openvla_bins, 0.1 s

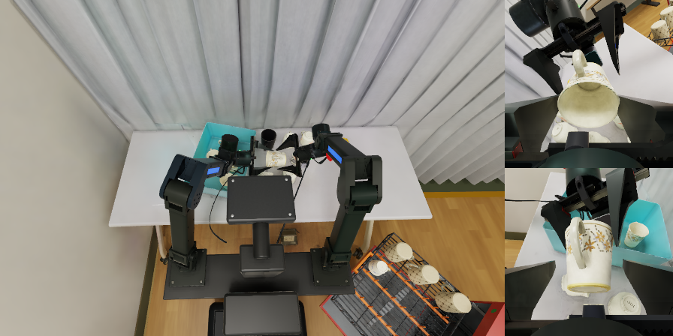R 105 -35 908, -84 20 50, -1 -93 36, 82. L 72 -35 910, 95 2 30, -6 99 13, 63. Camera 993, 0 -47 -88

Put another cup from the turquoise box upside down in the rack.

128 128 128 128 128 128 239 128 128 128 128 128 128 65
